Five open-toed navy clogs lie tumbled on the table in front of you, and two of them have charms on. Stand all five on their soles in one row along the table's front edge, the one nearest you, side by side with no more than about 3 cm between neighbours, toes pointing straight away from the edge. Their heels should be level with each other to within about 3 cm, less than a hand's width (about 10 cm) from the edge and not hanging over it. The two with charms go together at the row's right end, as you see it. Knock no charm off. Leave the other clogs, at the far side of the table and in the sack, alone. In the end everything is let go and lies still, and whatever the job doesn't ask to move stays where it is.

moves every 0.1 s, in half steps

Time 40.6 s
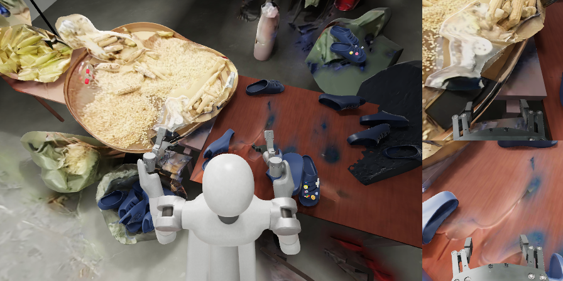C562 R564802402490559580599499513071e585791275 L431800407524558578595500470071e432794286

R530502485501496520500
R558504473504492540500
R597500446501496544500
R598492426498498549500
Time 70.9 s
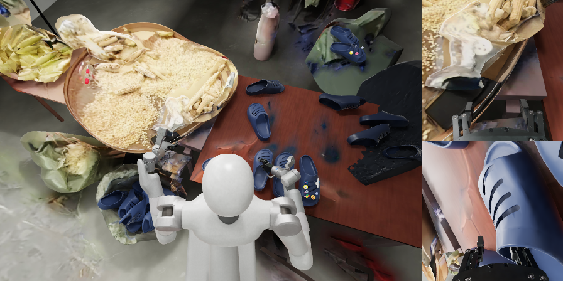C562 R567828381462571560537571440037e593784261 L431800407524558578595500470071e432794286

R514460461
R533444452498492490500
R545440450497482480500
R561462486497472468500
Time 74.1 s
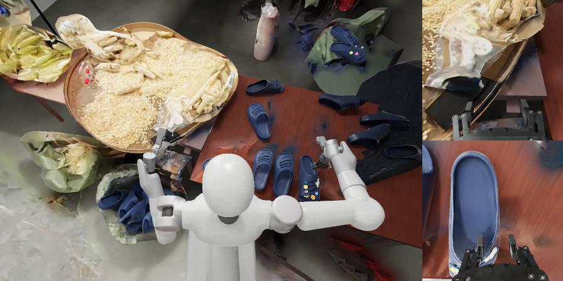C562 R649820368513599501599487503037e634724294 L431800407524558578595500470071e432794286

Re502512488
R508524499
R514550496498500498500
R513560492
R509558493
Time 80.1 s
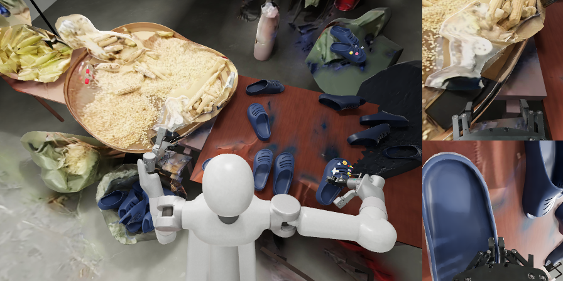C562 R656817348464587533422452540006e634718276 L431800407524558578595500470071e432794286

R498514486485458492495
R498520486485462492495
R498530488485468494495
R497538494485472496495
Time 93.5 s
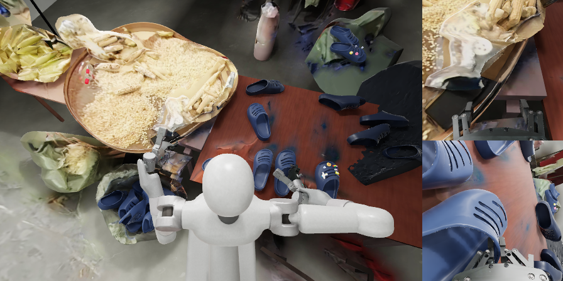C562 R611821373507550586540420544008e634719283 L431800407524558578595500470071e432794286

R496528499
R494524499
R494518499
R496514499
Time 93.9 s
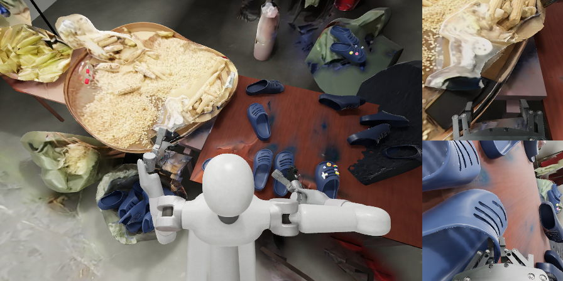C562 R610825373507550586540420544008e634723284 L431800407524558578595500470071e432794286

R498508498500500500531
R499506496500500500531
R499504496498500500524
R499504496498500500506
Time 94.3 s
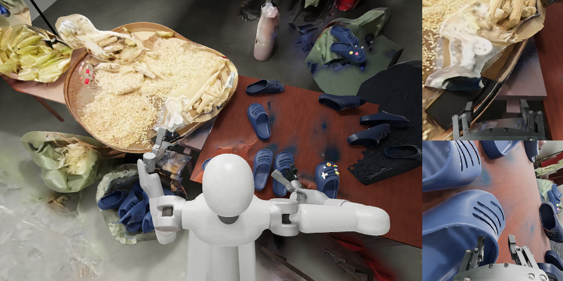C562 R610826373507550586540420544037e634723285 L431800407524558578595500470071e432794286

R499502496
R499502496
R499502496
R499504496
R499504496
R502504498
R502504498
R500502498
R499502496
R499504496
R500504498
R502504498
R502502498
R502502498
R502502498
R500502498
R498490474
R495476452
R480468436500490500500
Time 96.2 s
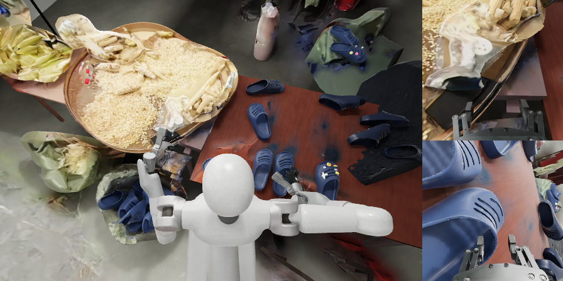C562 R609823369507550586540420544037e634720283 L431800407524558578595500470071e432794286

R465462435500478500500
R447476458500466498500
R433488486499456496500
R422494506501450496500
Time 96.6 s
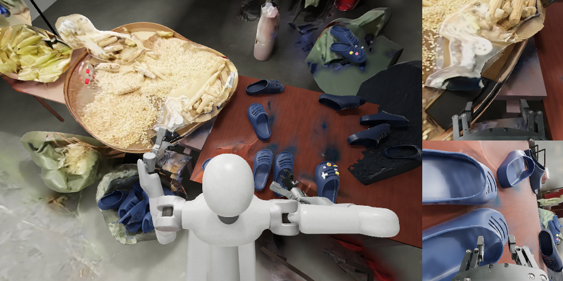C562 R597818361486550586528419552037e633712281 L431800407524558578595500470071e432794286

R424492516503450493500
R418492519503452493500
R413488524503452493500
R408486522503452493500
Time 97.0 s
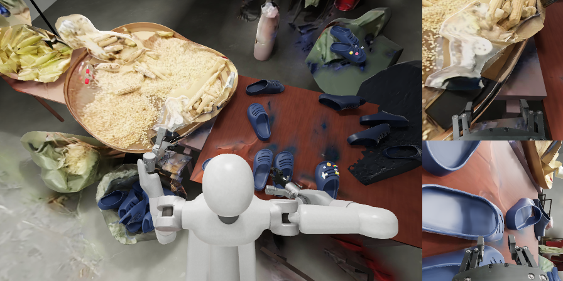C562 R578816363456551574501418557037e634714282 L431800407524558578595500470071e432794286

R406484523505452491500
R404486521504452489500
R402484521507452491500
R398484520507452491500
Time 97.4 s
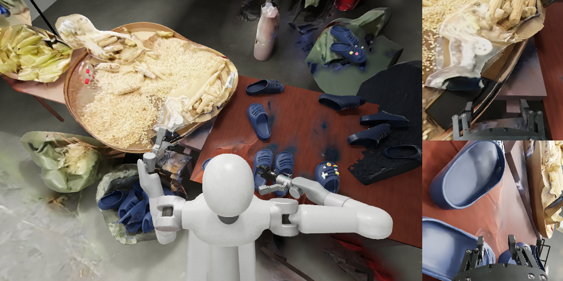C562 R558815366436554555475418552037e634722285 L431800407524558578595500470071e432794286

R398488518506452489500
R392490519506452489500
R387494518508452487500
R396498518509460491500
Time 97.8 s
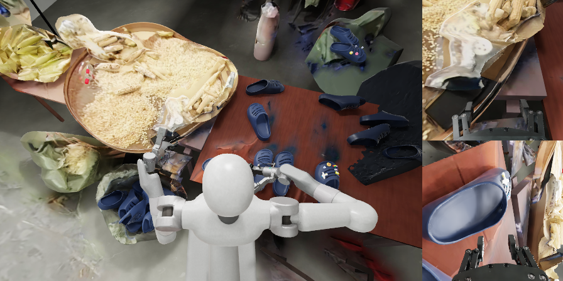C562 R536815368427560533451420536037e632737293 L431800407524558578595500470071e432794286

R408502519507468493500e472588551
R429512515503480495500e470576539
R439514514502488500500
R468514505500494498500
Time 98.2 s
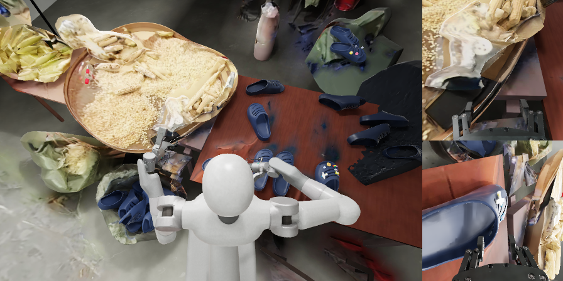C562 R523817370425561524444421527037e627750301 L431800407524558578595500470071e432794286

R488502504
hold
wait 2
R481518509500498500500
R460532514
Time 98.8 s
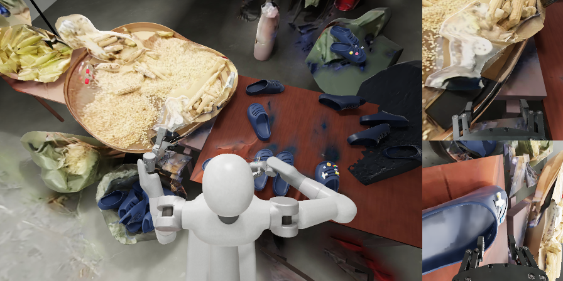C562 R520820372425562523444422527037e625753304 L431800407524558578595500470071e432794286

R450536514
R454534513500498500500
R463530512
R469524511
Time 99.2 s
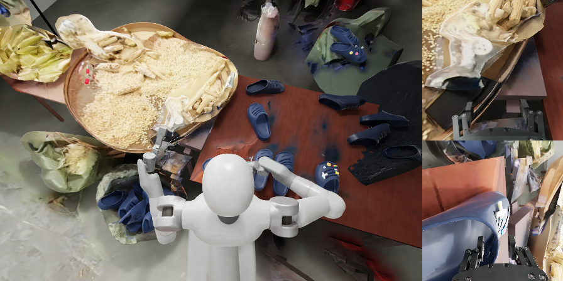C562 R511826374424562522444422526037e620761309 L431800407524558578595500470071e432794286

R483514505500500500463
R494504501500500500463
R500500502502500500475
R502500502502500500494
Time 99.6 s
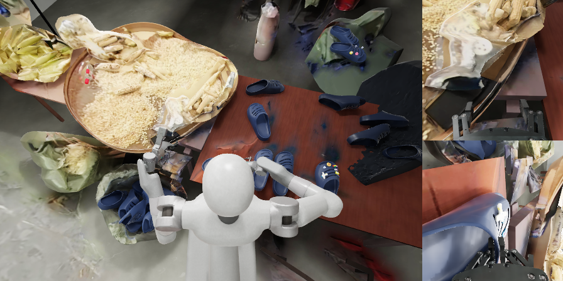C562 R510827374424561522444421526007e618762309 L431800407524558578595500470071e432794286

R502502500500500500494
R502502500500500500494
R500472500
R500444500
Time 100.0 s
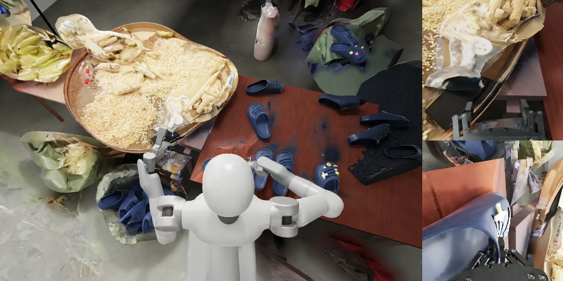C562 R510824374425562521443422527006e619761309 L431800407524558578595500470071e432794286

R515416508502506502495
R530408513503510504495
R524442510502506502495
R507478507
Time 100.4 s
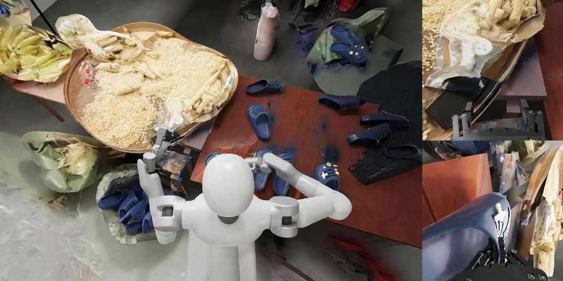C562 R514812375425561525446421529006e624755307 L431800407524558578595500470071e432794286

R498494500
R498496500
R498496502
R500496502
R500496502
R500496502
R498496502
R498496502
R498496502
R498496502
R498496502
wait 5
R531480505496510501495
R562460510492522501495
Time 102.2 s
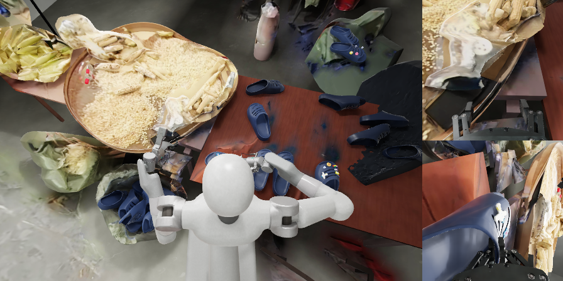C562 R517808376425560528448421533006e626751305 L431800407524558578595500470071e432794286

R590458518494528499495
R594464516494526501495
R606468516494528501495
R614472517494532501495
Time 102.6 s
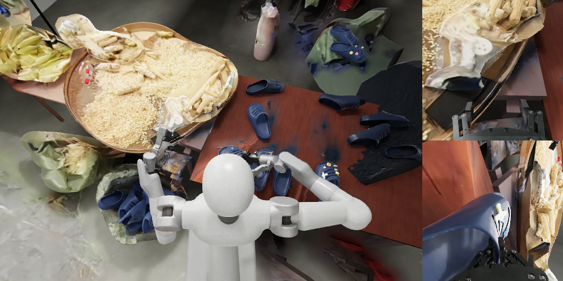C562 R537799380431560540458422546006e632736294 L431800407524558578595500470071e432794286

R628480514496536501495
R637484509496536501495
R644492500496538499495
R643498496496540499495
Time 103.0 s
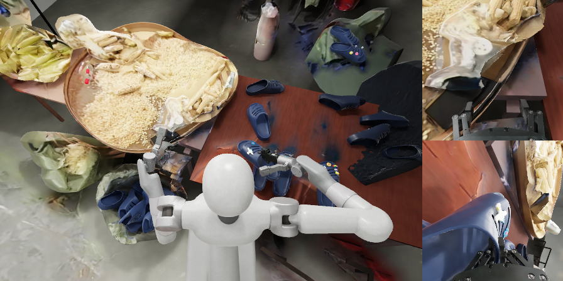C562 R563794382442559556474421556006e634717283 L431800407524558578595500470071e432794286

R644504486496542499495
R645502481498544498495
R646504475499546496495
R641506472499546496495e472428478
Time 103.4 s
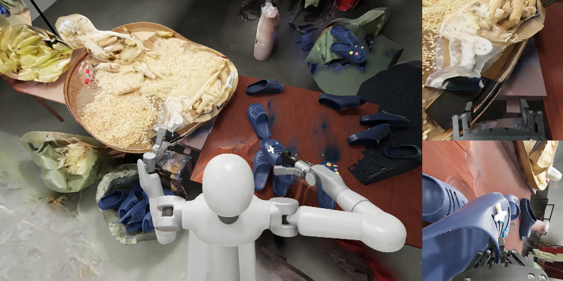C562 R592793380463558572493421561006e630700275 L431800407524558578595500470071e432794286

R640510464497546496495e473440484
R641514460497548496495
R639530454499552496495
R630544449499552494495
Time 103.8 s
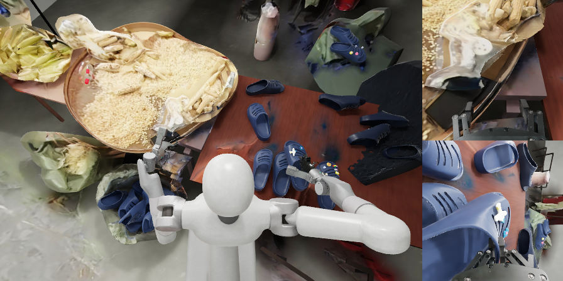C562 R616795375487558581511420559006e626693272 L431800407524558578595500470071e432794286

R603572447495546497495
R581590451494540499495
R542596461494526503495
R520588471494514503495
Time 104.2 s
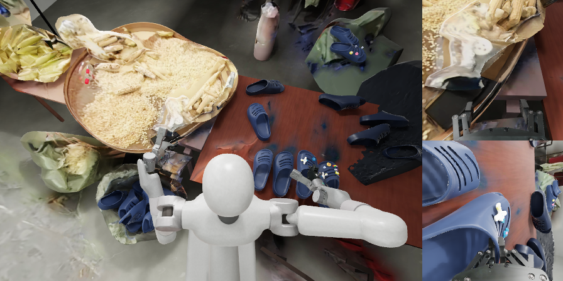C562 R633812366511559580528421555006e630701276 L431800407524558578595500470071e432794286

R503576481494506503495
R500564488
R499536492
R503516493
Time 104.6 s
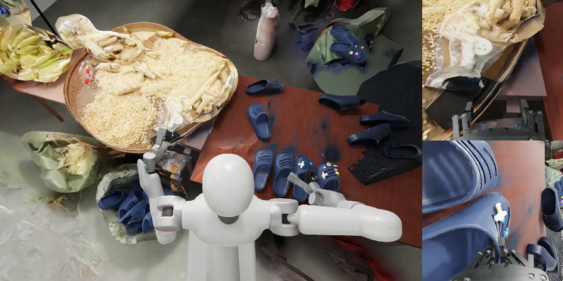C562 R632821365511561579530422555006e632708279 L431800407524558578595500470071e432794286

R505504495
R503504495
R503504493
R503504493
R503502495
R503502495
R503504493
R503504493
R503504495
R503502495
R503502495
R503512491496500499495
R505518491
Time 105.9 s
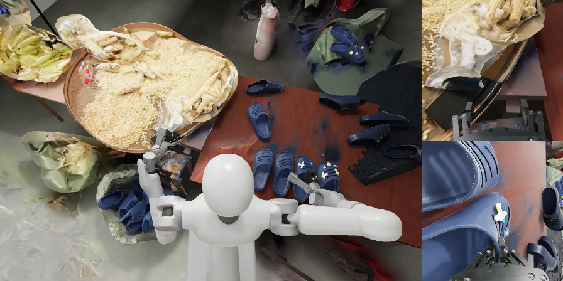C562 R632822365512561578530422556006e633708279 L431800407524558578595500470071e432794286

R505520491495500497495
R505516491
R505516491
R505518493
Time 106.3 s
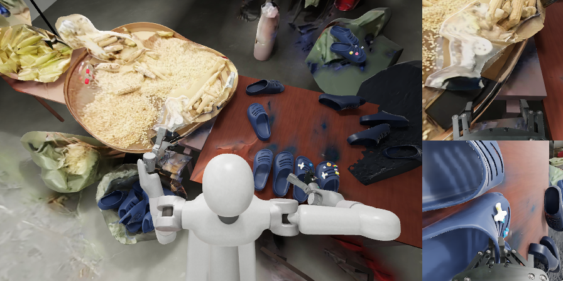C562 R633825364512562578529423557006e633710280 L431800407524558578595500470071e432794286

R505520493496500499495
R503514493
R503508493498500498533
R503504493498500500533
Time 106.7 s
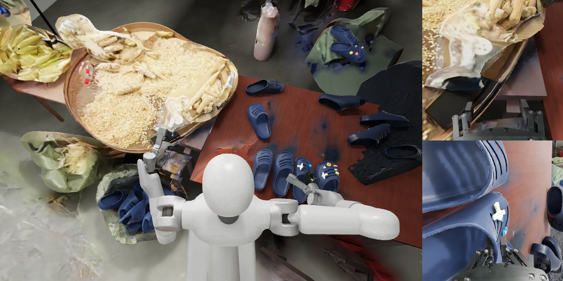C562 R633827364513563577529423557021e633712280 L431800407524558578595500470071e432794286

R503504493498500500526
R505504493498500498507
R505504493
R505504493
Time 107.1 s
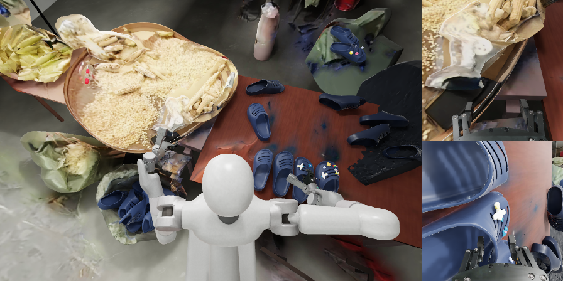C562 R633827364513563577529424558037e633712280 L431800407524558578595500470071e432794286

R503504493
R503504493
R503504493
R503504493
R503504493
R503502495
R502502498
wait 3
R496484476
R493466455
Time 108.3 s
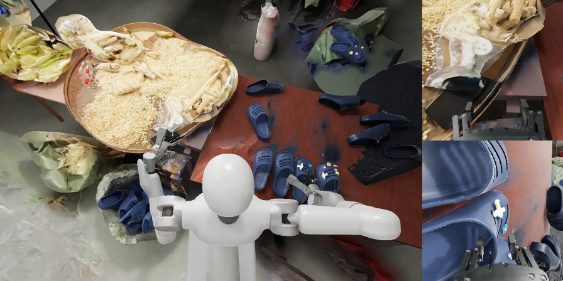C562 R633826362513563577528423558037e633710280 L431800407524558578595500470071e432794286

R476448463500504510500
R457438484499510518500
R440448546500514528500
R430462596502518536500
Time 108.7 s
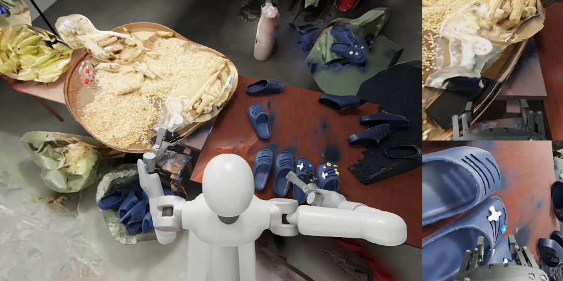C562 R624816362510567574545431556037e630702276 L431800407524558578595500470071e432794286

R428474625502518538500
R427484627500518538500
R431490628500518538500
R429492629498518539500
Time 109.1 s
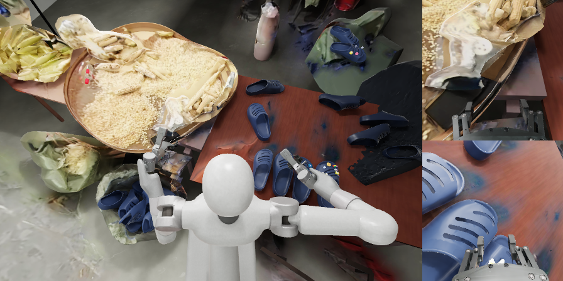C562 R610815385501571571570449550037e633716282 L431800407524558578595500470071e432794286

R431494626496520539500
R427494627496520539500
R428496625494520539500
R426496623492520540500
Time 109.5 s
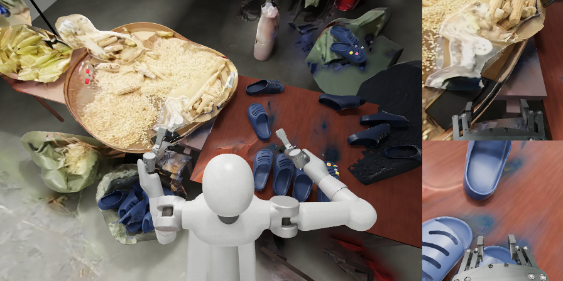C562 R596817409492574566588474540037e632736297 L431800407524558578595500470071e432794286

R428496623490522540500
R426496623490522540500e442592596
R428500621492520538500e430584596
R425506615490520538500
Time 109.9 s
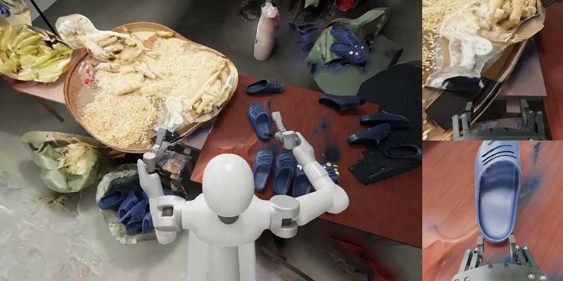C562 R584817429482576563596499529037e622752314 L431800407524558578595500470071e432794286

R437514599491518530500
R447512589494514523500
R462520567495510517500
R470520555496508511500
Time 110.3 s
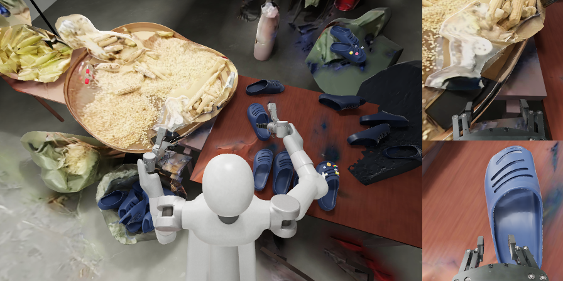C562 R572822447475576560597519518037e607758330 L431800407524558578595500470071e432794286

R487512530499504504500
R494500513
R503498504
hold
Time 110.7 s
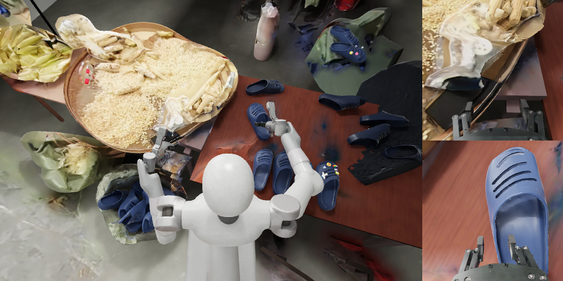C562 R571823450474576560597520516037e603758333 L431800407524558578595500470071e432794286

R500496502
R500496502
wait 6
R493520517
R485540535498502500500
R480548538
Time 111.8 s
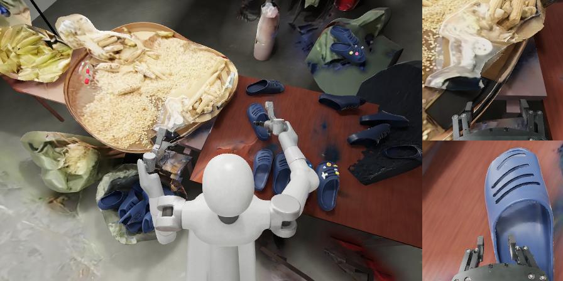C562 R569828454474576560597520516037e598758337 L431800407524558578595500470071e432794286

R482542537
R489536530
R490530524
R496516513500500500463
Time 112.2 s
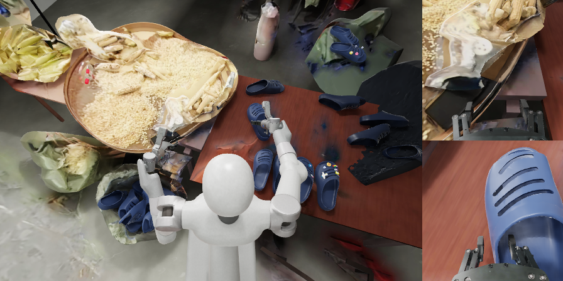C562 R567835460474576559597520516031e587757344 L431800407524558578595500470071e432794286

R498506502500500500463
R502502500500500500475
R502502498500500500493
R500502498500500500495
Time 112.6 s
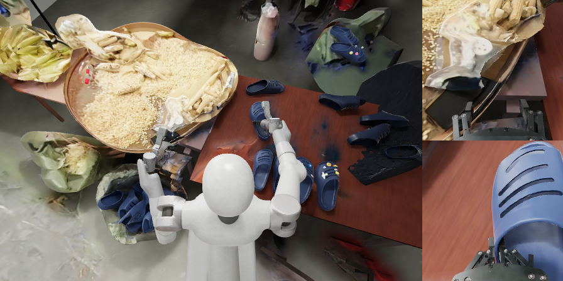C562 R567835460474576560597520516006e586757345 L431800407524558578595500470071e432794286

R500502498500500500495
R500502500500500500495
R500474500
R500448500
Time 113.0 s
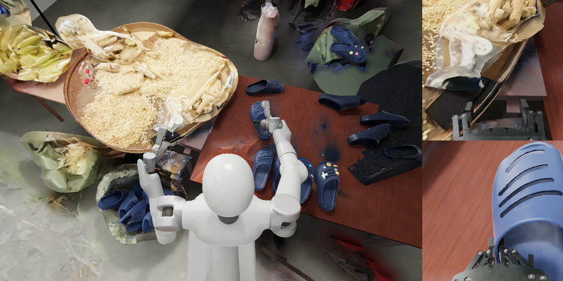C562 R567832460475576559597520516006e588757344 L431800407524558578595500470071e432794286

R493422491502502502495
R483412480503504504495
R486446486
R493484495
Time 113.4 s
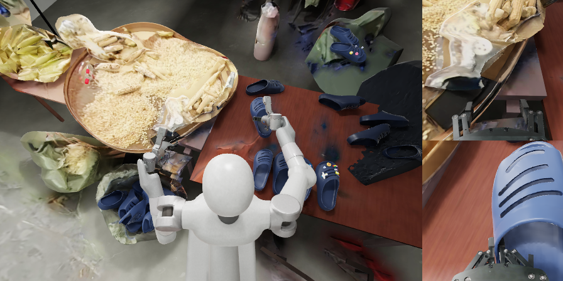C562 R565819458475575561597521514006e597757340 L431800407524558578595500470071e432794286

hold
hold
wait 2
R480486473503502504495
R459474446507506507495
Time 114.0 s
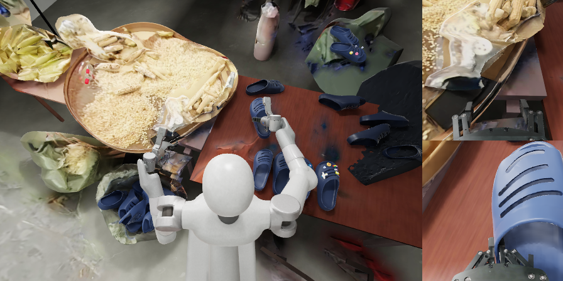C562 R562817455475574562597522513006e599759336 L431800407524558578595500470071e432794286

R440472416508508511495
R434472401508510511495
R430476391506510511495
R430482388504510512495
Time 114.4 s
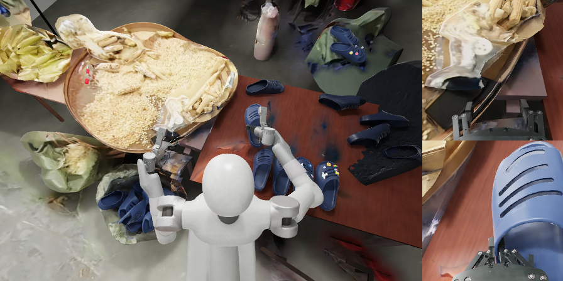C562 R552812438475569568596527507006e606768322 L431800407524558578595500470071e432794286

R433494385502512510495e496556420
R435502385500514510495e484558422
R435512383498516510495
R437518382495516509495
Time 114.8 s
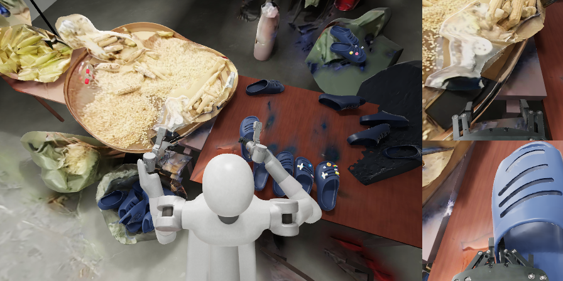C562 R539811413480568571594533494006e604779306 L431800407524558578595500470071e432794286

R440530386493516509495
R442538390491514507495
R453544406489512506495
R460544425491510506495e466530449
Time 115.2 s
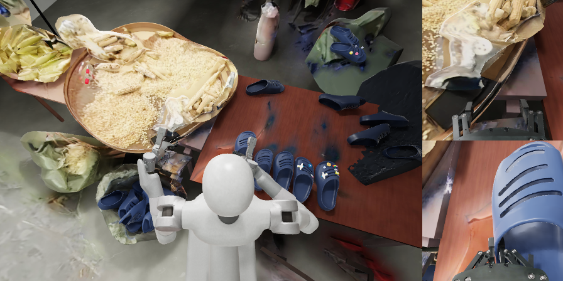C562 R530818394485570569591536482006e599785296 L431800407524558578595500470071e432794286

R474546451494506503495e471522456
R481550467494504503495
R493548483
R494542491
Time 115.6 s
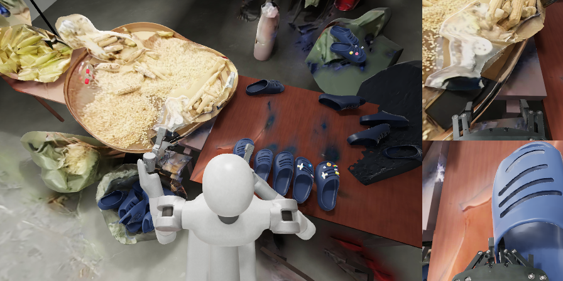C562 R527827388486572568590537479006e596787290 L431800407524558578595500470071e432794286

R499534496
R502530498
R504524497
R505522495e494504487
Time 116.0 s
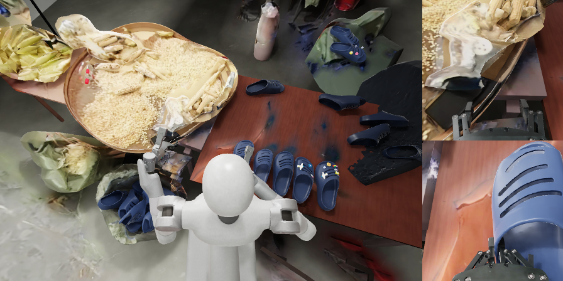C562 R528832388486572568590537479006e596787289 L431800407524558578595500470071e432794286

R505516495e494504487
R503514495
R502508500500500500533
R502504500500500500533
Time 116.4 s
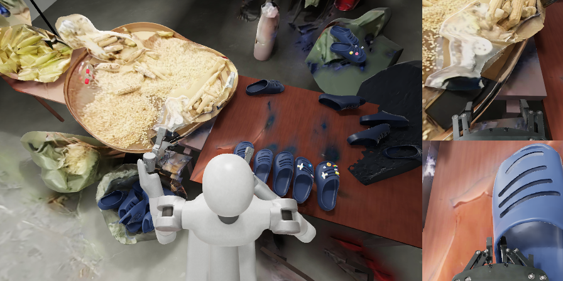C562 R528834387486572568590537479021e595788287 L431800407524558578595500470071e432794286

R502502500500500500525
R502502500500500500507
hold
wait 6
R501488492
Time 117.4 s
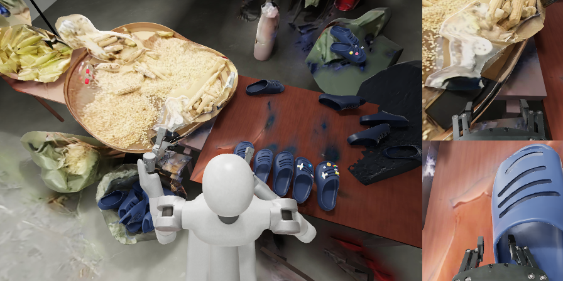C562 R528834387486572568590537479037e596787286 L431800407524558578595500470071e432794286

R503474483
R504448475
R504430471
R502396473500500500533
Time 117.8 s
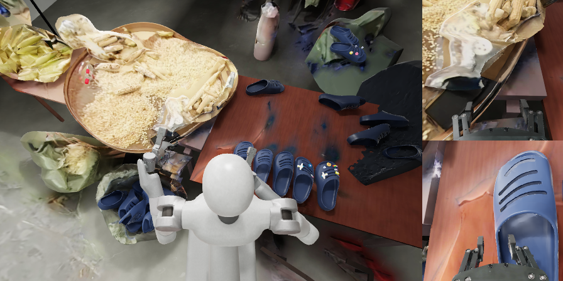C562 R530823382487573567590536478042e597787285 L431800407524558578595500470071e432794286

R502372475500500500533e477512497
R498374488502498502522e464518506
R495400497503500504505
R496442503
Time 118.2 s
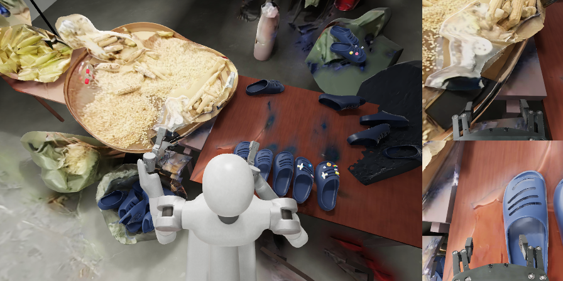C562 R530801380487572569591535481069e586791282 L431800407524558578595500470071e432794286

R497486494496504503500e348530435
R497502492495504505500e433508472
hold
hold
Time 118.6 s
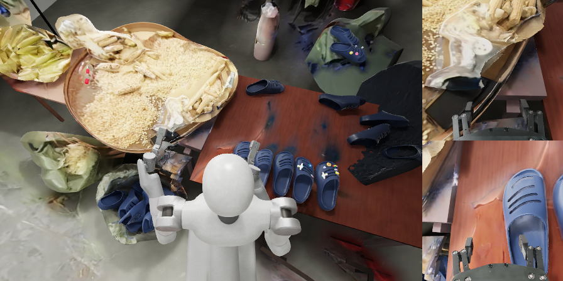C562 R530801380487573567590537478069e569795275 L431800407524558578595500470071e432794286

hold
hold
hold
hold
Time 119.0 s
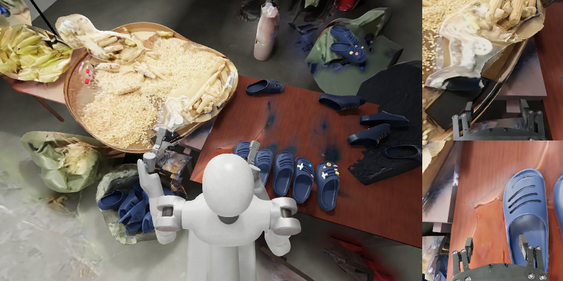C562 R530800379487573567590537478069e569795275 L431800407524558578595500470071e432794286

hold
hold
hold
hold
